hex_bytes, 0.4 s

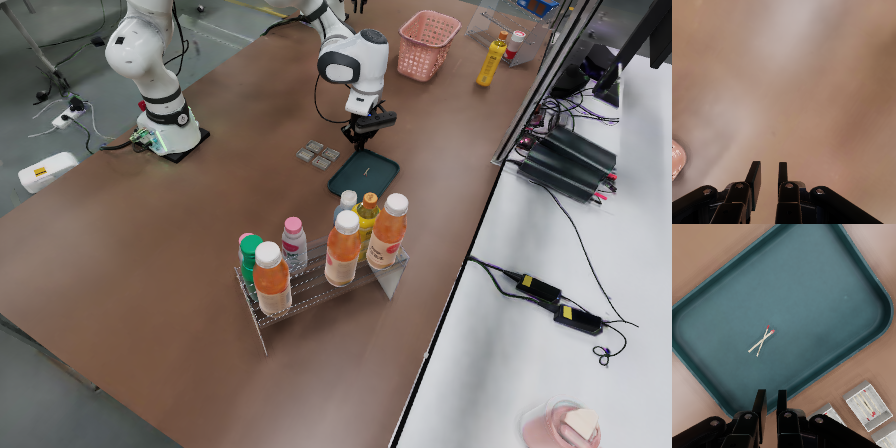R 126 799 899, 2 100 0, -92 2 -39, 12. L 117 592 1380, 0 100 -8, -99 -1 -13, 18. Camera 884, 5 81 59, 100 -6 0

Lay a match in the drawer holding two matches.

87B6C3866800801E44D3C800800800800800800CC0
